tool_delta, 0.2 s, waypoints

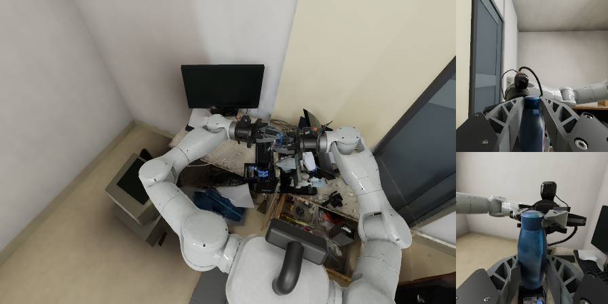R 188 668 514, -97 20 11, 11 1 99, 28. L 186 610 514, 90 -25 -35, -37 -1 -93, 21. Camera 1028, 0 81 58, 100 0 0

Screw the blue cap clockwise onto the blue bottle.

R501499501509500498472 L500501500491500498479
